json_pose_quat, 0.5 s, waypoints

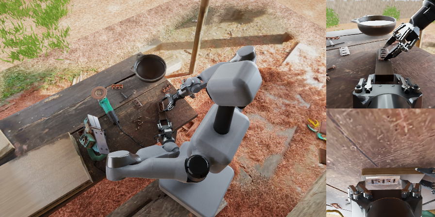R 415 -133 30, 52 48 -71, -68 73 0, 83. L 355 -62 12, 63 -67 -40, -73 -68 0, 46. Camera 2 469 1228, 28 -43 -86, -83 -56 1
{"right": {"position": [0.415, -0.133, 0.030], "rotation": [0.355, -0.338, 0.861, 0.137], "gripper": 0.083}, "left": {"position": [0.355, -0.062, 0.012], "rotation": [0.216, 0.768, -0.334, 0.501], "gripper": 0.046}}

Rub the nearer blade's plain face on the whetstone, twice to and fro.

{"right": {"position": [0.395, -0.114, 0.030], "rotation": [0.353, -0.339, 0.861, 0.139], "gripper": 0.076}, "left": {"position": [0.355, -0.061, 0.012], "gripper": 0.001}}
